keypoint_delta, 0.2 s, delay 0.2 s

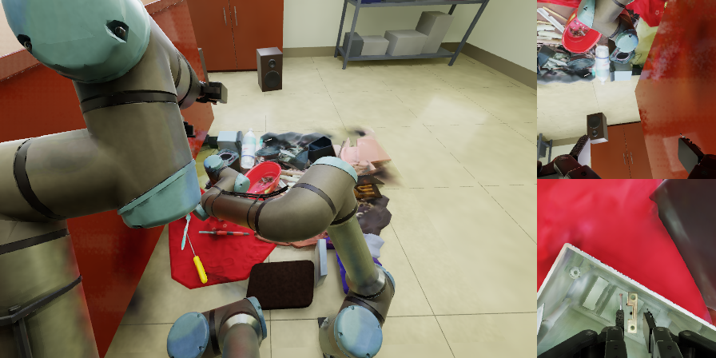R -208 854 609, 5 100 5, 48 -7 87, 22. L -164 200 424, -13 56 82, -99 -15 -6, 88. Camera 889, -2 73 68, 100 2 0

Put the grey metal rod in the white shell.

R501423496503499505498499497 L500500500
